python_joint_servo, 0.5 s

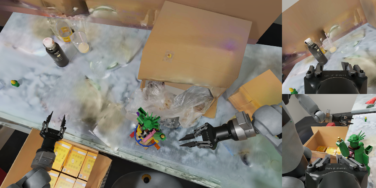R joints 8 1 -52 124 65 -20 -63, 255 -116 343, -12 87 -48, 98 1 -22, 17. L joints 3 13 92 -122 -38 -16 -36, 420 398 192, 95 -8 -31, -23 -84 -49, 52. Camera 151 36 1158, 34 -1 -94, -4 -100 0
right.servo_j([0.131, 0.022, -0.906, 2.166, 1.133, -0.346, -1.093])
right.gripper.move(0.017)
left.servo_j([0.047, 0.231, 1.607, -2.132, -0.660, -0.277, -0.625])
left.gripper.move(0.052)

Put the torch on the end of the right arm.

right.gripper.move(0.018)
left.servo_j([0.003, 0.179, 1.575, -2.038, -0.891, -0.255, -0.568])
